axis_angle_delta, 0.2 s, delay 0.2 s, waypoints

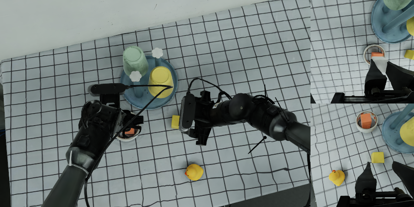R 340 -93 59, 21 44 -87, 92 -40 2, 58. L 383 91 88, 19 -5 -98, -23 -97 1, 25. Camera 202 20 778, 28 -5 -96, -27 -96 -3

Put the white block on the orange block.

right position: 0.2 0.1 0.2; rotation: 0.97 0.10 -0.22 0.2; gripper: 5.7
left position: -0.5 -1.4 -0.8; rotation: -0.12 0.05 -0.99 2.1; gripper: 2.0
